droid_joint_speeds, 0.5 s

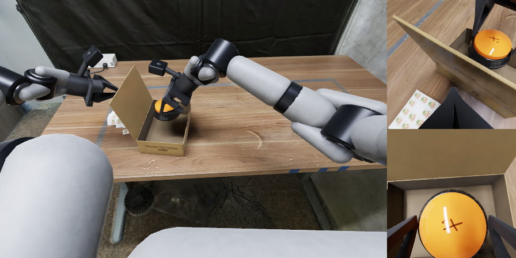R joints -46 8 -46 -93 10 56 -48, 539 156 124, 8 63 -77, 99 -14 -1, 78. L joints -5 85 2 -111 56 12 -53, 543 298 164, 45 -72 -53, -85 -53 0, 0. Torso joints 640. Base. Camera 68 59 507, 69 2 -72, 2 -100 0

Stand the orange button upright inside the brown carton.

[0.12, -0.05, -0.08, 0.09, -0.08, -0.13, 0.05, 0.38, 0.00, 0.00, 0.00, 0.00, 0.00, 0.00, 0.00, 1.00, 0.000, 0.000, 0.000, 0.000]
